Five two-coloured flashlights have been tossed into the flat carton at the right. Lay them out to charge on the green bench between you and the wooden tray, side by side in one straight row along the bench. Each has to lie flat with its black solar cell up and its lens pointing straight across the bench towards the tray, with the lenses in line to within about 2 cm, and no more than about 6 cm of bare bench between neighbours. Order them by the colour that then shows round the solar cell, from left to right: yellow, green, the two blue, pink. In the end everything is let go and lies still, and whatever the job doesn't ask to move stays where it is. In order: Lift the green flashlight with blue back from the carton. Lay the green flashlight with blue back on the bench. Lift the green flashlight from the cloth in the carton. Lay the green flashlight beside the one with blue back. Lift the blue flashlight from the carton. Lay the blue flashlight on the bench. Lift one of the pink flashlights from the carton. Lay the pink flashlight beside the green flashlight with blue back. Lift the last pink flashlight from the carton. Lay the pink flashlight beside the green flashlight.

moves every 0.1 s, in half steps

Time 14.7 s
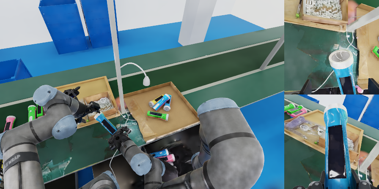C546 R462691360450545574569469565042 L439667366527590534581459543087

L596578483473472466500
L570558485481478475500
L546538488487486483500
L528522492492492491500
L514512496496496494500
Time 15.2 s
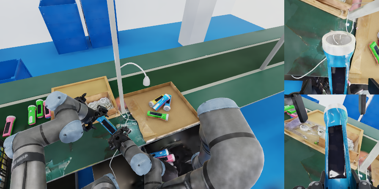C546 R462691360450545574569469565042 L449675364535589529570455555087

L507508498
L504504499
L503504499
hold
hold
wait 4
